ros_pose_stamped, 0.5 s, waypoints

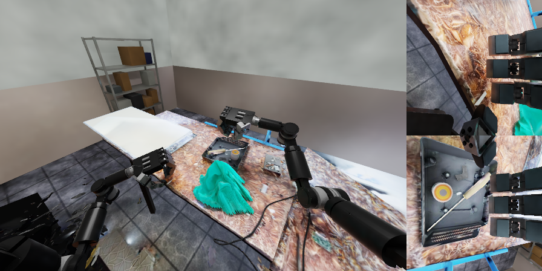R 665 -136 172, 14 -2 -99, -91 -40 -12, 18, tips -113 -70 126, -94 -93 123, -71 -111 123, -47 -128 115. L 497 173 29, 12 -26 -96, 84 -49 24, 13, tips -108 74 124, -91 89 114, -66 106 119, -44 125 113. Base. Camera 34 1 600, 83 -1 -55, 0 -100 0
right_pose: {position: {x: 0.6653, y: -0.1358, z: 0.1719}, orientation: {x: -0.834, y: 0.547, z: -0.066, w: 0.029}}
right_gripper: {position: 0.0184}
right_thumb: {thumb_x: -0.1126, thumb_y: -0.0704, thumb_z: 0.1262}
right_index: {index_x: -0.0942, index_y: -0.0932, index_z: 0.1229}
right_middle: {middle_x: -0.0705, middle_y: -0.1111, middle_z: 0.1231}
right_ring: {ring_x: -0.0473, ring_y: -0.1282, ring_z: 0.1153}
left_pose: {position: {x: 0.4969, y: 0.1731, z: 0.0289}, orientation: {x: 0.862, y: 0.486, z: -0.012, w: 0.143}}
left_gripper: {position: 0.0127}
left_thumb: {thumb_x: -0.1083, thumb_y: 0.0740, thumb_z: 0.1238}
left_index: {index_x: -0.0913, index_y: 0.0891, index_z: 0.1141}
left_middle: {middle_x: -0.0662, middle_y: 0.1060, middle_z: 0.1189}
left_ring: {ring_x: -0.0442, ring_y: 0.1248, ring_z: 0.1126}
base: {forward: 0.0000, left: 0.0000, turn_left: 0.000}

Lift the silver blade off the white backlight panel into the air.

right_pose: {position: {x: 0.6652, y: -0.1359, z: 0.1719}, orientation: {x: -0.834, y: 0.547, z: -0.066, w: 0.029}}
right_gripper: {position: 0.0182}
right_thumb: {thumb_x: -0.1130, thumb_y: -0.0705, thumb_z: 0.1261}
right_index: {index_x: -0.0945, index_y: -0.0935, index_z: 0.1230}
right_middle: {middle_x: -0.0707, middle_y: -0.1114, middle_z: 0.1232}
right_ring: {ring_x: -0.0474, ring_y: -0.1284, ring_z: 0.1154}
left_pose: {position: {x: 0.5130, y: 0.1592, z: 0.0211}, orientation: {x: 0.861, y: 0.489, z: -0.011, w: 0.143}}
left_gripper: {position: 0.0121}
left_thumb: {thumb_x: -0.1080, thumb_y: 0.0743, thumb_z: 0.1236}
left_index: {index_x: -0.0912, index_y: 0.0891, index_z: 0.1143}
left_middle: {middle_x: -0.0664, middle_y: 0.1063, middle_z: 0.1191}
left_ring: {ring_x: -0.0445, ring_y: 0.1252, ring_z: 0.1129}
